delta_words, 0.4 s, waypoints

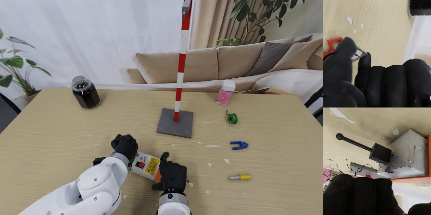R 24 583 193, -33 87 36, -38 23 -90, 91, tips -32 -80 211, -16 -210 208, -4 -128 129, 4 -129 100, 23 -132 101. L -170 548 267, -49 85 18, 36 1 93, 18, tips -9 146 192, -1 164 183, -21 139 96, -6 135 87, 10 128 81. Camera 621, -1 74 68, 100 1 0

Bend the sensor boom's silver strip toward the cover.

R right 6 up 24 near 6 tipaway 1 open 3t500500500 L left 1 tipaway 0 close 18t500500500i500500500
